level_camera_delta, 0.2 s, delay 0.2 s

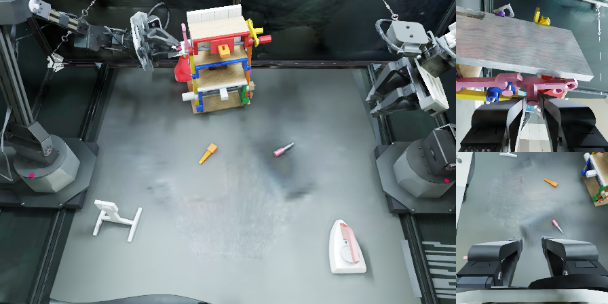R 267 494 417, -60 80 0, 2 1 100, 22. L -137 595 696, 95 -12 -30, -6 -98 21, 12. Camera 810, -1 84 54, 100 1 0

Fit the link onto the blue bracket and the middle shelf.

R500500500500500500499 L501498494507500502488
